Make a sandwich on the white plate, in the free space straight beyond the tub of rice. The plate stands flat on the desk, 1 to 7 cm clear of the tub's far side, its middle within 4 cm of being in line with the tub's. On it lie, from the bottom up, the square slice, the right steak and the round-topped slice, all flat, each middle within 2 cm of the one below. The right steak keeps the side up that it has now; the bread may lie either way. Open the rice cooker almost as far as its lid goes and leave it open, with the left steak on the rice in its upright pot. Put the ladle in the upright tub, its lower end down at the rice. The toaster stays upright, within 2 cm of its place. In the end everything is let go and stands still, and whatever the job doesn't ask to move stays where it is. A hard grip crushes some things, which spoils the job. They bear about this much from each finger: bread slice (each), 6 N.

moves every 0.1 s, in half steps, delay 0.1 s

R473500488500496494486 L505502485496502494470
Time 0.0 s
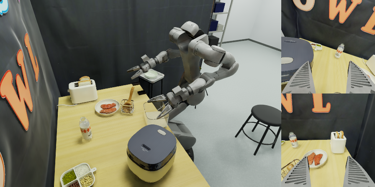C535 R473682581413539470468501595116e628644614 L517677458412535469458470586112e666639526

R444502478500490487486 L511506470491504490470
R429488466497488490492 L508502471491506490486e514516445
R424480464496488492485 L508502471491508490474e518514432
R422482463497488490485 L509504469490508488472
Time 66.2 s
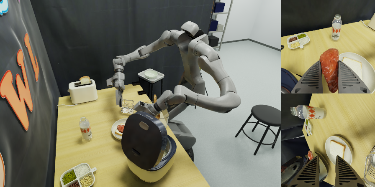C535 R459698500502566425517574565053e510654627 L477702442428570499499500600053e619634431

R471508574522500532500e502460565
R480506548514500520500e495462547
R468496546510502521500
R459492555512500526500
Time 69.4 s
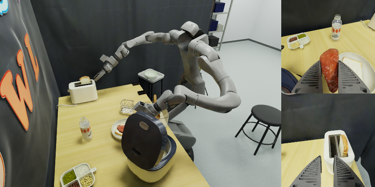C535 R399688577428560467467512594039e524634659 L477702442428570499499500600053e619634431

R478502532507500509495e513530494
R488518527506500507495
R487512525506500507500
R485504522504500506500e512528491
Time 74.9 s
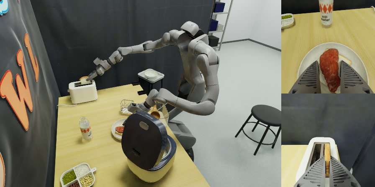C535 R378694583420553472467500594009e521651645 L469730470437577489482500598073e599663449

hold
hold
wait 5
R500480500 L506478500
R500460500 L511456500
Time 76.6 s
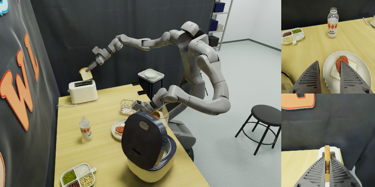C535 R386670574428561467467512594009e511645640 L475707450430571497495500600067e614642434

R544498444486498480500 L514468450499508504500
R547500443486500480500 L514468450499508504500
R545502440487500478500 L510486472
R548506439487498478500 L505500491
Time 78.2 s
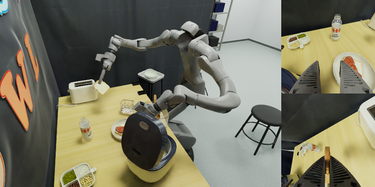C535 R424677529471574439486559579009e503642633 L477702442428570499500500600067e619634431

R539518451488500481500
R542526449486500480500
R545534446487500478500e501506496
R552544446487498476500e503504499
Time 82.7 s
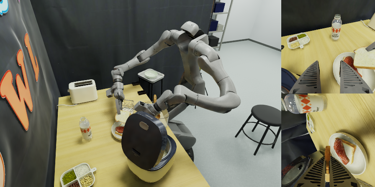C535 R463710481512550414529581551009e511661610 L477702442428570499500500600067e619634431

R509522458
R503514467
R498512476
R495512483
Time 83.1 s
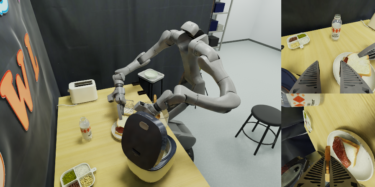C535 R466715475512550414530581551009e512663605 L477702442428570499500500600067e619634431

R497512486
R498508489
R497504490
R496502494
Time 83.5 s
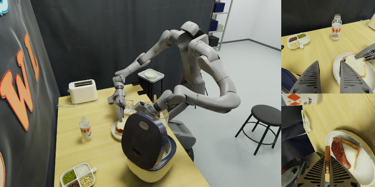C535 R466718473512550414530581551009e512663603 L477702442428570499500500600067e619634431

R495504496
R494504498
R495504496
R495504496
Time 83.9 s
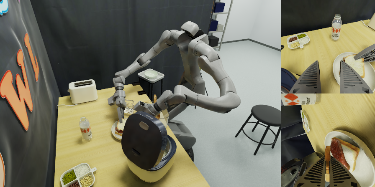C535 R466720473512550414530581551009e512663602 L477702442428570499500500600067e619634431

R497500497
R496496499
R494496498
R494496498
R494496498
R494494498
R496496499
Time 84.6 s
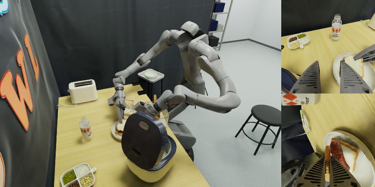C535 R466720473512550414530581551009e512663602 L477702442428570499500500600067e619634431

hold
hold
hold
R498500499502500501526
R500500500502500501526
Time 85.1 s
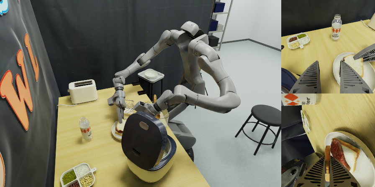C535 R465719473512550414529581551019e512663602 L477702442428570499500500600067e619634431

R500500500500500500516
hold
hold
hold
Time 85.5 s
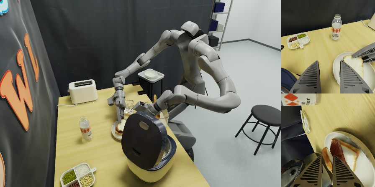C535 R465720473512550414529581551033e512663602 L477702442428570499500500600067e619634431

hold
R498482523
R495468543
R494450551
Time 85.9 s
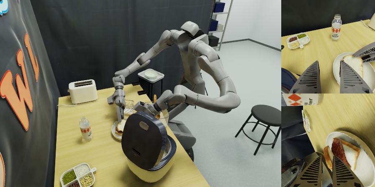C535 R465715476512549414529581550033e512662605 L477702442428570499500500600067e619634431

R496438545
R496426541
R498426542
R495434566e504488553
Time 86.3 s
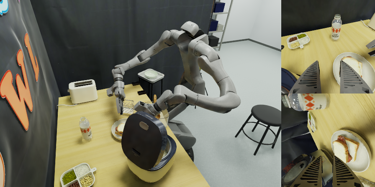C535 R463697485512549414529581550033e511660617 L477702442428570499500500600067e619634431

R492444591e508484567
R500478564
R503502527
R507506505
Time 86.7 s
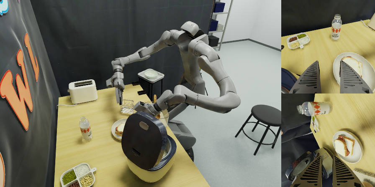C535 R462692494511550414529581551033e512658623 L477702442428570499500500600067e619634431

R506504502
R505504504
R501504503
hold
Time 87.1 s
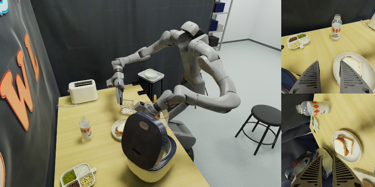C535 R463692495512550414529581551033e512658623 L477702442428570499500500600067e619634431

hold
hold
hold
hold
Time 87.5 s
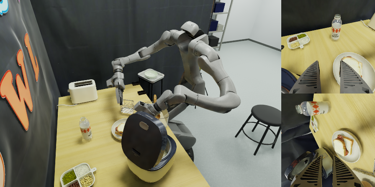C535 R463693495512550414529581551033e512658623 L477702442428570499500500600067e619634431

hold
hold
hold
hold
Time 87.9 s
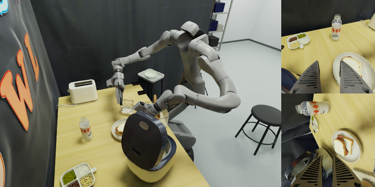C535 R463693495512550414529581551033e512658623 L477702442428570499500500600067e619634431

hold
hold
hold
hold
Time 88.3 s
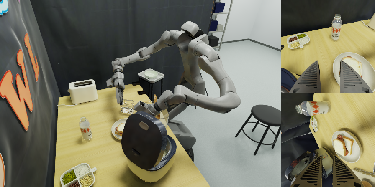C535 R463693495512550414529581551033e512658623 L477702442428570499500500600067e619634431

done
